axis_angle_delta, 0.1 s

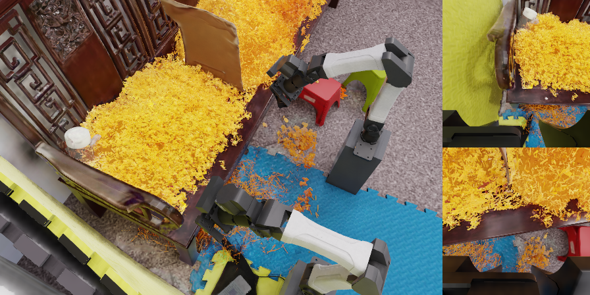R 343 -278 404, 49 -8 -87, -17 -99 -1, 54. L 337 316 569, 75 2 -66, 2 -100 0, 73. Camera 149 631 1592, 23 -45 -86, -89 -46 0

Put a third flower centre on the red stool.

right position: 0.5 4.0 0.4; rotation: -0.17 0.99 0.00 3.2; gripper: 5.4
left position: 0.0 0.0 0.0; rotation: -0.06 0.96 -0.26 0.1
